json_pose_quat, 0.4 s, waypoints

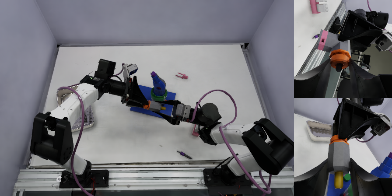R 235 -3 211, 19 97 16, 84 -25 48, 38. L 249 49 226, -7 -95 -31, -14 -30 94, 34. Camera -155 47 969, 50 -1 -87, -1 -100 1
{"right": {"position": [0.235, -0.003, 0.211], "rotation": [0.321, -0.379, -0.523, -0.692], "gripper": 0.038}, "left": {"position": [0.249, 0.049, 0.226], "rotation": [0.586, 0.807, -0.076, 0.011], "gripper": 0.034}}

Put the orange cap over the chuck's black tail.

{"right": {"position": [0.235, -0.001, 0.216], "rotation": [0.323, -0.373, -0.523, -0.695], "gripper": 0.000}, "left": {"position": [0.247, 0.045, 0.232], "rotation": [0.573, 0.767, -0.255, 0.134], "gripper": 0.000}}
